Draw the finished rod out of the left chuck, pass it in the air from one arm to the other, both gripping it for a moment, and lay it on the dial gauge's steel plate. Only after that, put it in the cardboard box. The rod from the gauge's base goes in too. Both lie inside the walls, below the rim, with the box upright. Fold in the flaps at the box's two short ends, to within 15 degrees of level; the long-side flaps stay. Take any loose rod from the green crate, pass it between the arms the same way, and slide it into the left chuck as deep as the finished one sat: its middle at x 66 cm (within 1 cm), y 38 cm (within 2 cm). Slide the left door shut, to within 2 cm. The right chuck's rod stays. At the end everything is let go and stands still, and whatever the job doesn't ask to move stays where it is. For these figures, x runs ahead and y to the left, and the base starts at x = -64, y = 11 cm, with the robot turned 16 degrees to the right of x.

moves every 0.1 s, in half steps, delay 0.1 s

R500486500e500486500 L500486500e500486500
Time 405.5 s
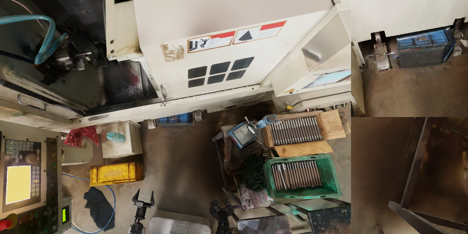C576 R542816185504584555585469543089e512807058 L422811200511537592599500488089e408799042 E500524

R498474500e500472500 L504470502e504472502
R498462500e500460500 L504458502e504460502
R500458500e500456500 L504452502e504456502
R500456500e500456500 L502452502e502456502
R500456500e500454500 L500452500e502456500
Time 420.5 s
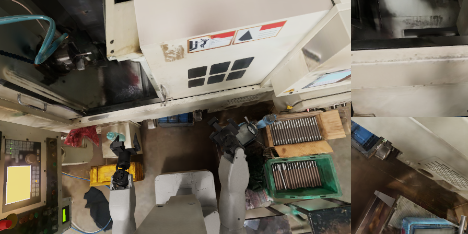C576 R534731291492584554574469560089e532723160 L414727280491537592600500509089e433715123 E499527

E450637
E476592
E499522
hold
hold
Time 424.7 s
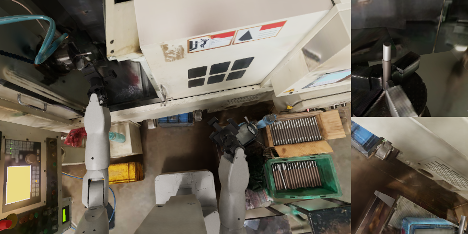C576 R534731291492584554574469560089e532723160 L368711367463534586512594468089e396710212 E490552

L473476516499498510500e490482521
L479482510498498506500e493486515
L486488507e495490510
L494492504e496492506
L496494502
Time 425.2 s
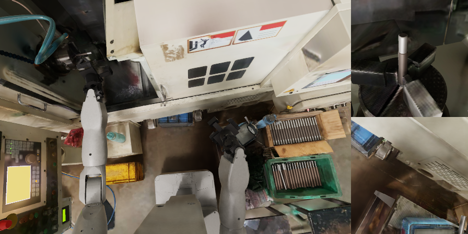C576 R534731291492584554574469560089e532723160 L363707369460533585507594467089e394707216 E490552

L498494502
L498496502
L498496500
L500494500
L500494500
R500496500 L500496500
L500496500
L500496500
L500496500
L500496500
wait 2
L497500510498500502494
L494502521498500502494
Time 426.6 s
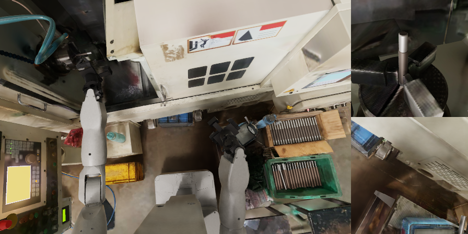C576 R534731291492584554574469560089e532723160 L363707370459533585506594466088e394706217 E490552

L487502537500500500481
L481504548502500500485
L480506554502498500476
L486508555500500498484
L488508559500500498476
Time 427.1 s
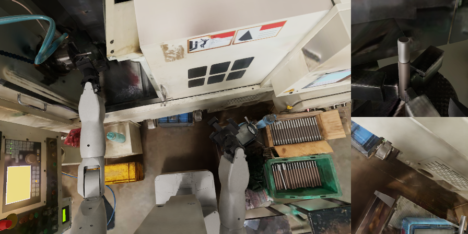C576 R534731291492584554574469560089e532723160 L357710379458533585505594466054e395702225 E490552

L486508561502500498485
L488506551502500498490
L491504539
L496504524
L499504516
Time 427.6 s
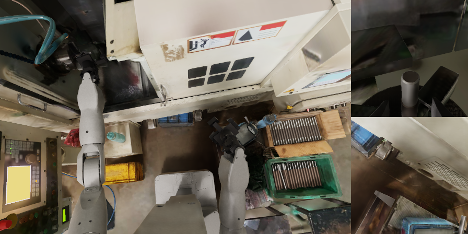C576 R534731291492584554574469560089e532723160 L352713390458533585505594466032e398693237 E490552

L505502510
L506500506
L506498504
L506498502
L506500502
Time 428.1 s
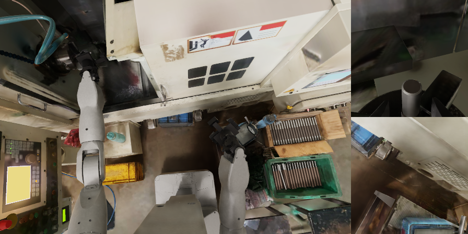C576 R534731291492584554574469560089e532723160 L352713392458533585505594466032e398692239 E490552

L506500500
hold
hold
hold
L500498500500500500468
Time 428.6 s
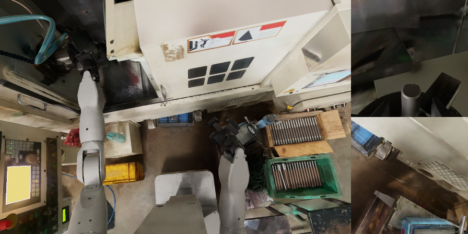C576 R534731291492584554574469560089e532723160 L353713392459533585506594466032e398692240 E490552

L500496500500500500468
L500496500500500500483
L498498500498500500489
L500498500498500500489
L500498500500500500489
L504498500
L508498501
L512496503
L518498505
L525498506
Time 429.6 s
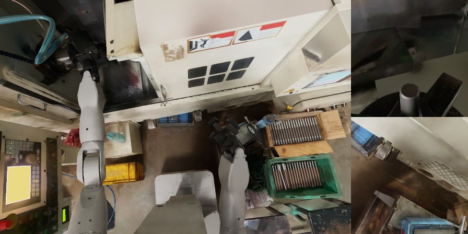C576 R534731291492584554574469560089e532723160 L353713392459532585505594467012e399692240 E490552

L529498508
L529498508
L529500508
L524500506
L520500505
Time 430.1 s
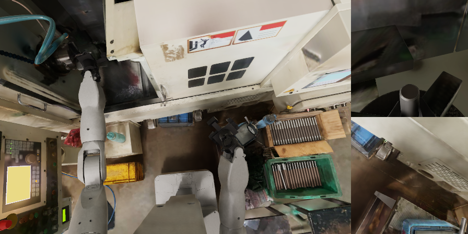C576 R533731291492584554573469560089e532723161 L353713392457532584506594467012e399692239 E490552

L518502505
L520500505
L520500505
L518500505
L516498505
L516498505
L514500503
L496496500
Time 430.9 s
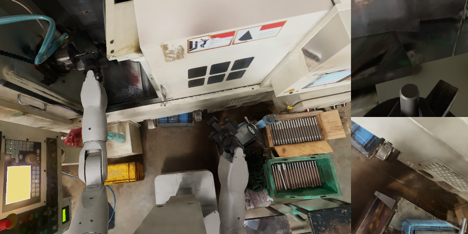C576 R533731291492584554573469560089e532723161 L357713393458533585506594466012e400692240 E490552

L486494497
L486494497
L490496497
L494496498
L496496500
L498496500
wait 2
L498496500
R492496501502498502500 L514496501
R486496501502496506500 L530498504
R476494500505494510500 L557496510
R470494496505492514500e471492488 L581494515
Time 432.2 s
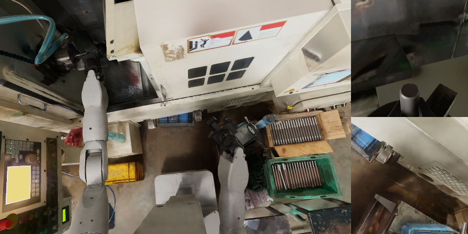C576 R531731292489583555573469561089e531723160 L358713393458533585506594467012e402693240 E490552

R464494494507490516492e475492484 L606494503499502492490
R462494497507490516492 L611496489499502482490
R464496496507490514492 L595500453498502466490
R464494496507490516500 L583506428499504456490
R464494495507492516494e517494485 L574500417501504452490
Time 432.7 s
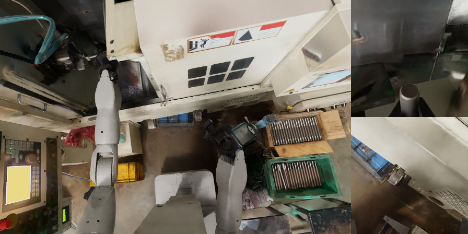C576 R522730292473576559570474566079e527722157 L383713390468542585522591464012e410699235 E490552

R466494496507492516500e531496484 L568502413499502452490
R469498492505488512494 L572500417499502452490
R474498496507490512500 L580496418501502452490
R464496497507490516495e519496489 L584498420499504452490
R462496497505490516500e531496490 L582498418498504450490
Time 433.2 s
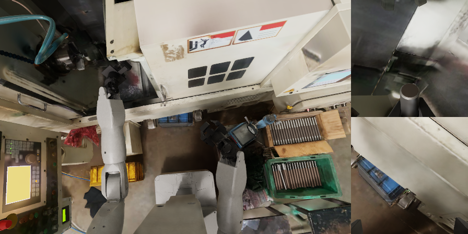C576 R514728291458567561568478570069e529722154 L400715369492553585557572461012e418712219 E490552

R468498494505488512494 L576500416498502450490
R474496498507492512500 L574498416498502450490
R464494497507490516494e521496490 L580500416498504450490
R462496495507490516500e531496492 L580500416496504450490e545520429
R469498494507488512494 L578500416496502450490e537518425
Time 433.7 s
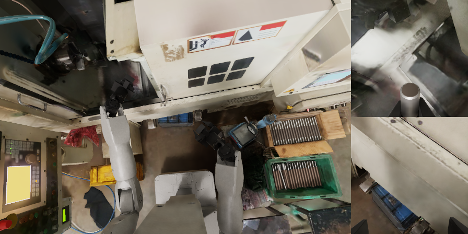C576 R503726291444556561564483575060e532721152 L420715349520551583582538457012e433719203 E490552

R476498498507492512500 L572500417497504452490
R464494497507490516494e516496499 L564500415497502452490
R460494497507490518500e522496498 L578500414496504448490
R466498494507488514495 L584498416496504448490e546504414
R488500499502494506500e510498501 L552498448496502468490e496506438
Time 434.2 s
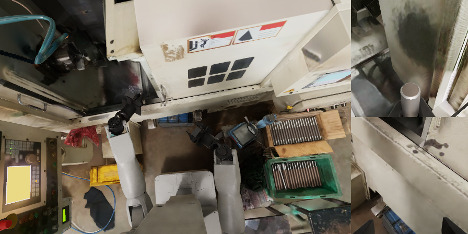C576 R494725290431544558559485580051e536721151 L438715329544538581588498453012e445723186 E490552

R480496499503494508500 L540504445496502474490
R484496499502496506495e508498501 L506498468497498484490e495500462
R478496500505494508500e510498501 L542490449500502470490e514498445
R486494499504496506500e510498501 L541496461498504478490e499498456
R480496499505494508500 L540500447496502472490
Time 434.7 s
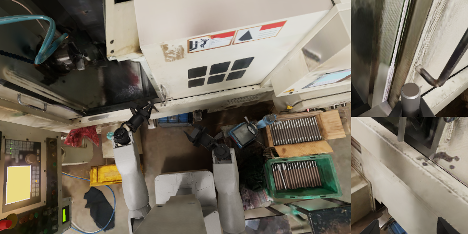C576 R490725289426538556556487582044e537721152 L449716318554527579584476451012e447724173 E490552

R486496499502496506500e504498504 L527500464497502482490e505496458
R480496499503494508500 L543488455498502474490e510494449
R488494501502496506500e506498504 L528496468499502484490e493496460
R482494501505494508500 L529496456498502478490
R482494499505494508500 L531500460498502478490
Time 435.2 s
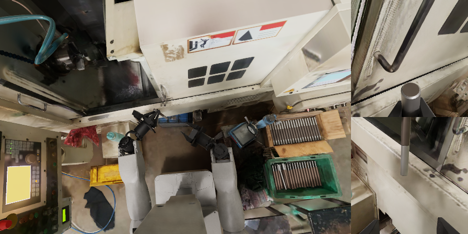C576 R486725289422531554553488584044e538722152 L456716309560518578577459451012e449723162 E490552

R484496501504496506500 L533492462498502478490e497492454
R492494501e516498505 L523494478499502488490e482498471
R496494500e518498503 L505494490
L488494501
R504496502 L500490500
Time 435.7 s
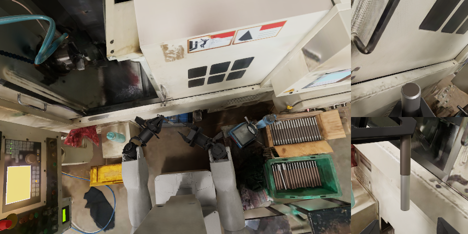C576 R483725289419527553551487585044e540722153 L461717303562512578571449451012e450722155 E490552

R500496502 L504488500
L504488500
L502490500
L502492500
L502494500
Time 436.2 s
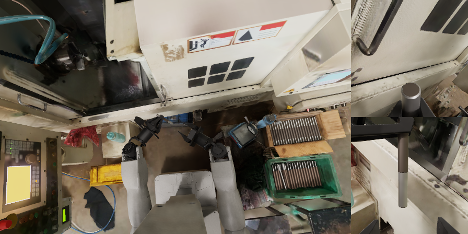C576 R483724289420527553551487585044e540722153 L461717303562512578571450451012e450722155 E490552

L500494502
L500496500
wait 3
R485504509500500500495
R469512516500500500495
R448520528
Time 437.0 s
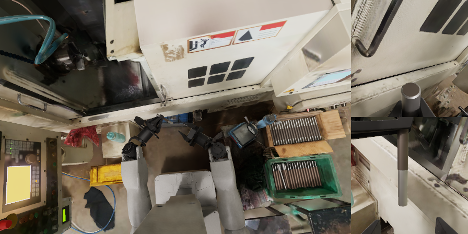C576 R482726290420528553551487585040e539722154 L461716303562511578571450451012e450722155 E490552

R434522535500500502500
R438518535e487506543
R448512532e499504540
R473508520
R493504517
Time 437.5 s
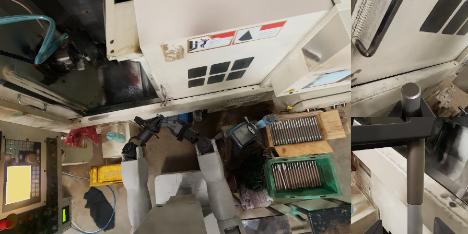C576 R467731297419527552551488585039e535724162 L461716303562511578571450451012e450722155 E490552

R494500506500500500461
R498496502500500502461e508498503
R500498500500500500477e510498501
R502496502502502500489
R500494502502500500489
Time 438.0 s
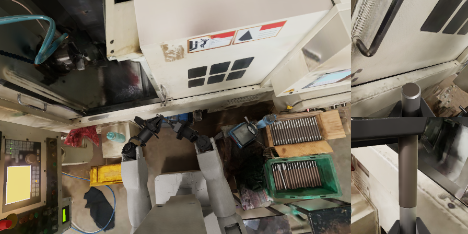C576 R467732298419527552551488585011e536724164 L461716303562512578572450451012e450722155 E490552

R500496502500500500489
R500496502
R500494502
R500494502
R500494502
R500496500
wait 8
L502496500500500498533
L502496500500500498533
L498498502500498500526
R498496498 L494502502498498502507
R500496498
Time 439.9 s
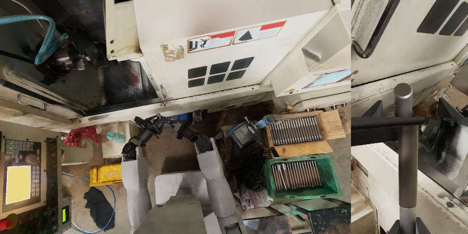C576 R467733299419527553552489585011e536724164 L461716302563510577570450450042e450722155 E490552

R500496500
R500496500
R500496500 L485496483
R500496500 L471492464
R519498491500502496490 L454490441e439496438
R537500479500502494490 L445494426e422492421
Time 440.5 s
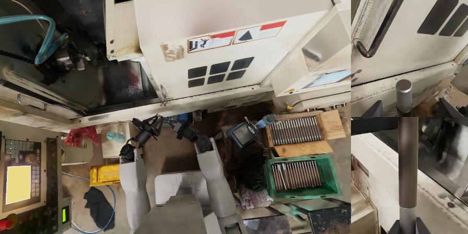C576 R467732298419527552551488585011e537724163 L458714299562510578571450450043e448722152 E490552

R572506463497504488490e557488458 L447500432e429490427
R591518449495504482490e570482445 L456500447
R604518440495504480490 L482498473
R606516440497504480490 L499492490
R604516437497502480490 L504490498e472496494
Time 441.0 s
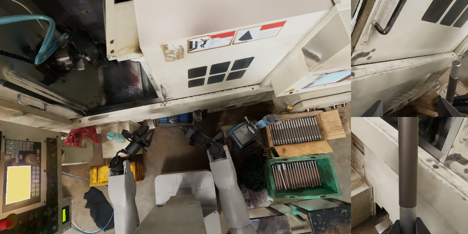C576 R486733289424536555553484583011e550721154 L448715287561513578572450452043e436721139 E490552

R604518437495504480490 L504492500e468496494
R606516436495504480490 L500494498
R602514435495504480490 L494494500
R604516437494502478490e543454431 L502494500
R604514437495502480490e537452431 L504494500
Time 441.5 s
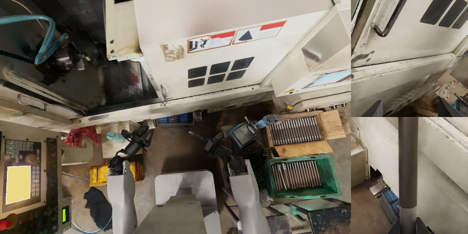C576 R513736275433550556552478582011e565712137 L448714287562512578572450451043e433721139 E490552

R602514439497504482490 L502494500e478496496
R598512437497504482490 L500496500e476496496
R602514435495504480490
R602514435495504480490
R602516441495506480490e496456442
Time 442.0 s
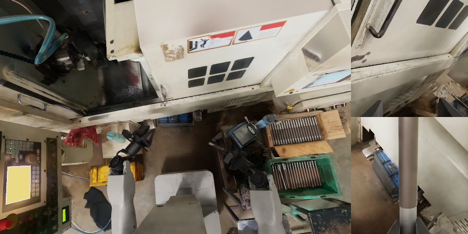C576 R540739262445561557551471581011e573701122 L449713287562511577571450450043e431721138 E490552

R604520445493510480490e474466448
R602532469492524478490
R595544487492534476490
R583552514492542476490e426532509
R571552533492546478490e410552530 Le488496497
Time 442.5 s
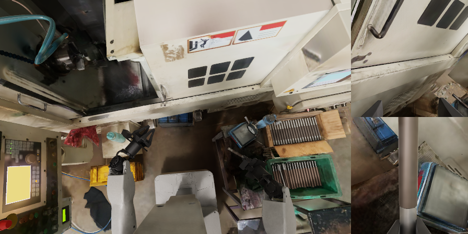C576 R566747254469574560557464574011e569696114 L448713287562511578571450451043e430721138 E490552

R544548551497546484490e411562548 Le488496497
R526540556499542488490
R517528541497530492490
R514518531498522494490 L502496500
R509506515500510496490 L502496500
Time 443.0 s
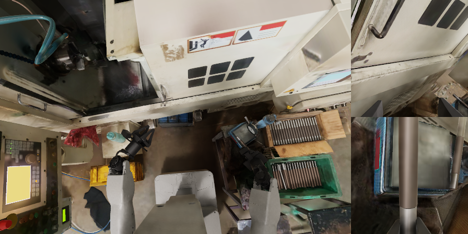C576 R576758264499578562574459553011e554708123 L448714287562511578571450451043e429721138 E490552

R504502504
hold
R502500496 L500496500
R502500496
R502500496
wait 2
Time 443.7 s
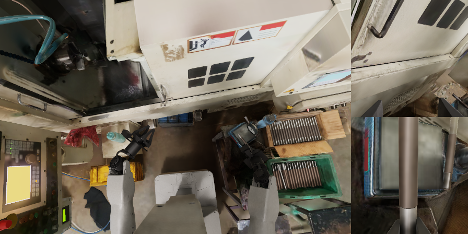C576 R577759265502578562575458551011e553709126 L448714287562511578571450451043e429721138 E490552

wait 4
R500496500
R505514508494504494490
R511532515487508491490
R516548531481510487490
R525554540479510483490
R525550544483510485490
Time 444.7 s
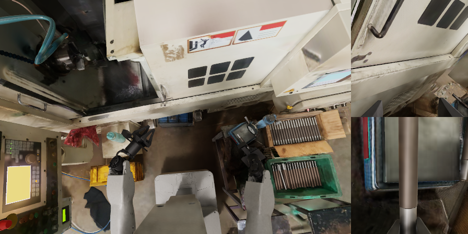C576 R579769266512585552576459551011e553712131 L448714287562511578571450451043e429721138 E490552

R523546540485508487490e489530571
R514526527491504493490e473520548
R501508518
R496498506
hold
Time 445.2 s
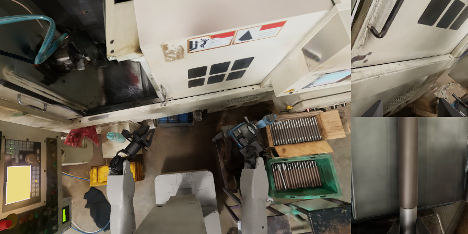C576 R582777273520587544574457551011e552718143 L448714287562511578571450451043e429721138 E490552

R504498500
R504496500
R502496500
hold
hold
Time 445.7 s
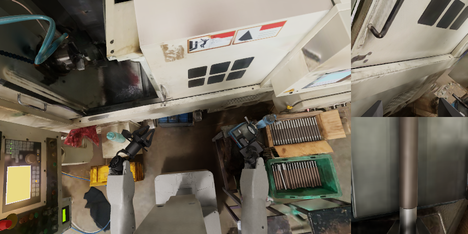C576 R582777273520588544575457551011e552718143 L448714287562511578571450451043e429721138 E490552

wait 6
R500496500500500500516
R500496500500500500516
R500496500500502500514
hold
hold
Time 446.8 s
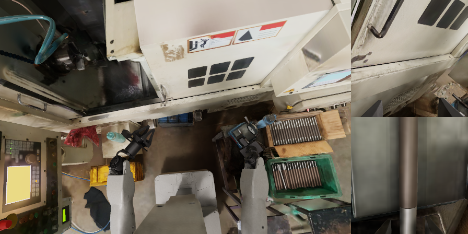C576 R582777273520588544575457551026e552718143 L448714287562511578571450451043e429721138 E490552

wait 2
R500484494
R495472486
R490450473508502505494
R487438459519504509494e438478440
R486442451531508514484e410468422
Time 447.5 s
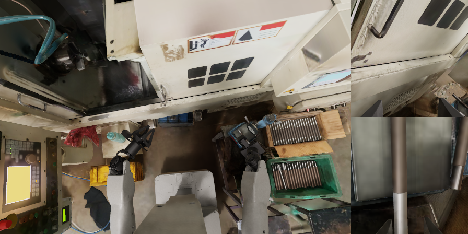C576 R582769271520585548576455548022e550716139 L448714287562511578571450451043e429721138 E490552

R476454448539510519488
R504460466536510522488
R539458491529512520495e492482472
R566454525521510511500e547500507
R573458539512506505500
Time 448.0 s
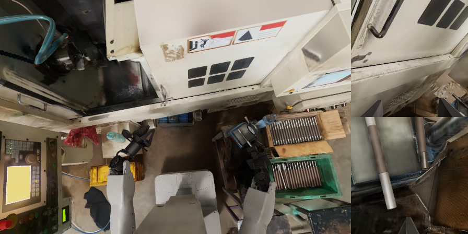C576 R586758264513571570586457527000e536711127 L448714287562511578571450451043e429721138 E490552

R577466534502510506500
R570472529499512508500e555514540
R568480523493514509500e559510538
R576486519488514507500
R576496521483518511500
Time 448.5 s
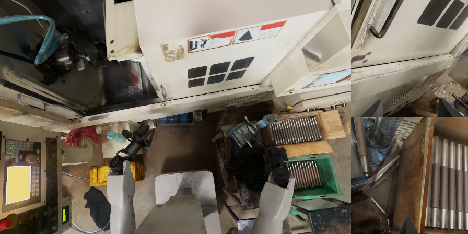C576 R604752270516572567591464517000e550715135 L449714287562511578571450451043e429721138 E490552

R558508528479518520500
R544518531482510521500
R538522529484504521500e545510571
R526524520485502517500e524510560
R517522519489504513500
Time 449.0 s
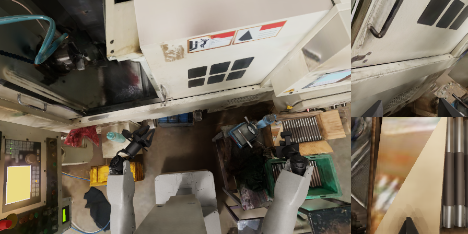C576 R617757274509585552598482513000e562718149 L449714287562511578571450451043e429721138 E490552

R501518514493502511500
R503512508494500506500
R502504504e493502519
Re489504515
R498498504
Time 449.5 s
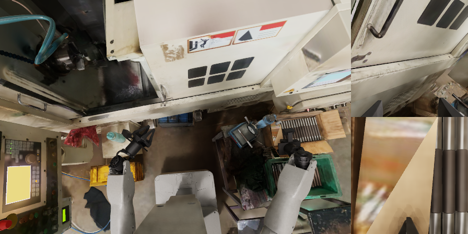C576 R619760276504588547599489512000e565719156 L449714287562511578571450451043e429721138 E490552

R492500503
R496500500
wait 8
R500496500
R498484500
R498470500
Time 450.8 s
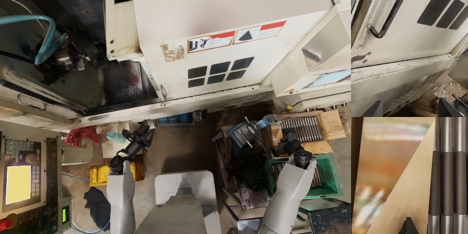C576 R619760276504588547599489512000e563720156 L449714287562511578571450451043e429721138 E490552

R473460488502496498514
R450460474504494496508e448502470
R422476454506490496511e410502454
R396498447508488499505
R395528460504476500512
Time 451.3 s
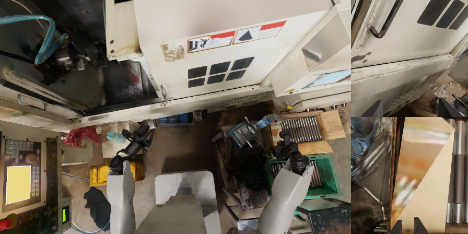C576 R608753272504586551597486517011e556720151 L449714287562511578571450451043e429721138 E490552

R418544476502468494510
R467552508497468492508e514494495
R498550532495472492500e540502527
R513536537498478494500
R512518531500484494500
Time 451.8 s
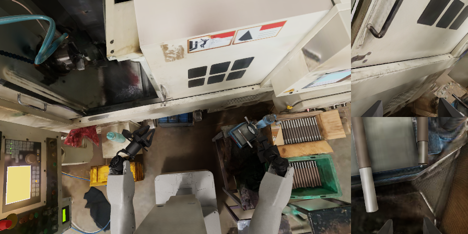C576 R593766271492587549590484542023e551719145 L449714287562511578571450450043e429721138 E490552

R509506515500492498500
R504500506
R502496502
R502496502
R500496502
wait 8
R500504498492508497500
R502512498485514491500
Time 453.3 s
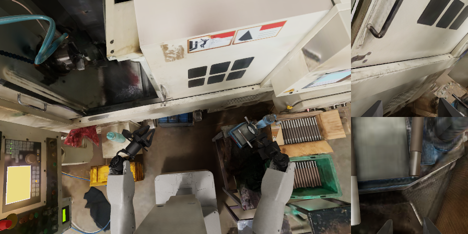C576 R595768273492587548587483546023e555719149 L449714287562511578571450450043e429721138 E490552

R499520508479520486500
R499526512473528484500
R489516545485514489500e463520569
R484502575502498494500e450522580
R482500580510496497496
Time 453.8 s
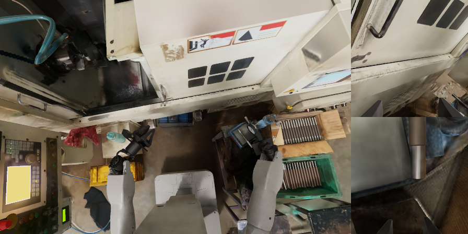C576 R594774277509594533591479536023e553722157 L449714287562511578571450450043e429721138 E490552

R473508564508494501500
R490510533e468504532
R503506512e468502522
R498502504
R496500502
